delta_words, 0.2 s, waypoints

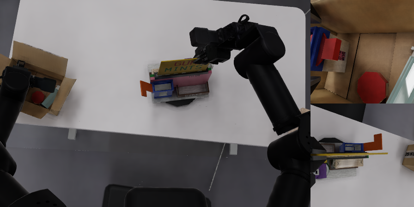R 140 1133 408, -48 87 -7, -12 1 99, 3. L -523 1342 414, -37 88 30, -24 22 -94, 84. Camera 1420, 0 97 23, 100 0 0

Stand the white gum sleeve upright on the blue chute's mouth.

R left 4 down 5 near 1 tipright 3 close 3 L right 0 tipaway 0 open 1
